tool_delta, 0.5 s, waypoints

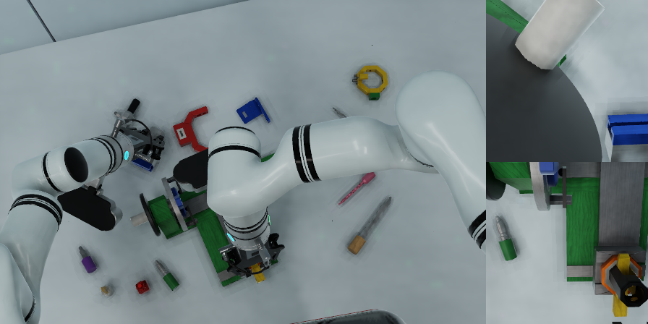R 19 937 100, 7 97 -22, 92 2 39, 23. L -165 1037 338, 23 87 44, -90 2 44, 22. Camera 1063, 0 96 27, 100 0 0

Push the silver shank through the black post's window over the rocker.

R543526411557504533505 L430435390533505467478
